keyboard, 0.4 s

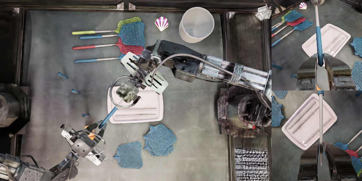R 31 689 90, -19 96 -22, -76 0 65, 7. L -86 712 -47, 57 52 64, 74 1 -67, 11. Camera 854, 4 99 10, 100 -4 0

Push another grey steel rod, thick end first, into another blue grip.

R> x7 L> d2 r9 w2 k6 j5 x11
